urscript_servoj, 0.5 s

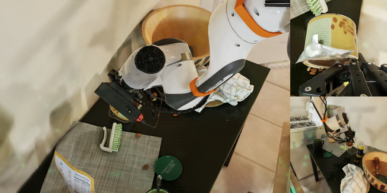R joints 0 23 -8 -120 -53 164 144, 664 -84 150, 41 -30 -86, 88 -14 46, 8. Camera 319 578 1049, 23 -58 -78, -93 -37 0
servoj([0.0009, 0.3984, -0.1374, -2.1010, -0.9195, 2.8707, 2.5151])
rq_move(232)

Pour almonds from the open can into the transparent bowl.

servoj([0.1656, 0.5727, -0.5005, -2.1289, -0.9215, 3.5352, 2.7070])
rq_move(255)
